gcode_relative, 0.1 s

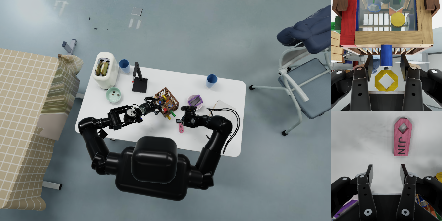R 347 -150 62, 17 3 -98, -18 98 0, 48. L 433 35 162, 61 -59 -53, 70 71 0, 45. Camera 10 -71 1444, 28 5 -96, 14 -99 -1

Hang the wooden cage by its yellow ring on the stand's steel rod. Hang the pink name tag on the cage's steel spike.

T1 G91 G1 X-4.9 Y6.5 Z-9.0 A0.0 B-0.1 C0.3 S48.4
T2 G91 G1 X5.5 Y-4.2 Z-1.9 A-0.1 B-0.4 C0.2 S46.3
